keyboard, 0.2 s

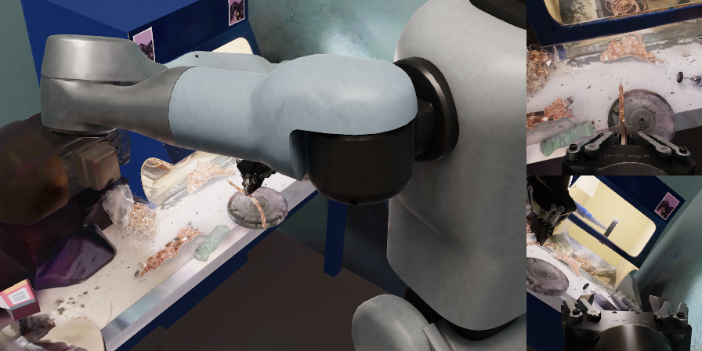R 177 756 1079, -72 15 68, 51 -56 66, 79. L -28 801 1023, -25 91 32, 80 0 60, 7. Camera 877, 0 60 80, 100 0 0

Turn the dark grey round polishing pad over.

R> a23 f19 s19 i10 q5 l7 x13 L> a31 r8 s34 x7
